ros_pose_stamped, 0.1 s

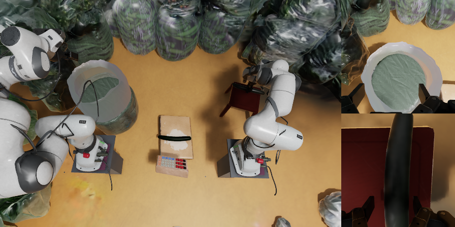R 630 -687 267, -2 1 -100, 96 -28 -2, 67. L 354 532 907, 50 -1 -87, 1 -100 2, 88. Camera -299 -1 1665, 43 0 -90, 3 -100 2
right_pose: {position: {x: 0.6304, y: -0.6872, z: 0.2666}, orientation: {x: -0.798, y: -0.602, z: 0.005, w: 0.010}}
right_gripper: {position: 0.0671}
left_pose: {position: {x: 0.3543, y: 0.5320, z: 0.9075}, orientation: {x: 0.967, y: 0.007, z: 0.256, w: 0.009}}
left_gripper: {position: 0.0884}

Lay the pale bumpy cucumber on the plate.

right_pose: {position: {x: 0.6337, y: -0.6926, z: 0.2588}, orientation: {x: -0.801, y: -0.599, z: 0.000, w: 0.000}}
right_gripper: {position: 0.0666}
